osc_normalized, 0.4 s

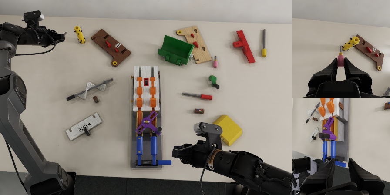R 114 -83 145, 29 53 -80, 4 -84 -54, 29. L 535 391 98, 54 -33 -78, -13 -94 31, 14. Camera -3 12 840, 38 3 -93, 5 -100 -1

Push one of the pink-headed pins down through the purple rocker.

[0.000, 0.000, 0.000, 0.000, 0.000, 0.000, 0.38, -0.210, -0.240, 0.053, -0.192, 0.263, 0.306, 1.00]
